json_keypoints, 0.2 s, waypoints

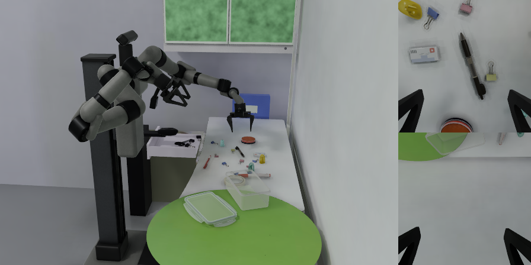R 279 -255 396, 79 1 -62, 1 100 4, 89. L 502 204 119, 9 -23 -97, -99 6 -11, 89. Camera 472 -1758 815, -9 94 -34, 100 9 0
{"right": {"points": [184.9, -257.0, 469.7, 278.6, -309.8, 393.6, 280.0, -201.0, 397.7]}, "left": {"points": [491.2, 230.7, 235.3, 447.8, 206.9, 113.1, 556.3, 200.4, 124.7]}}

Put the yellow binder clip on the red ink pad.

{"left": {"points": [483.1, 226.4, 221.9, 435.9, 212.2, 99.6, 544.9, 207.7, 107.0]}}
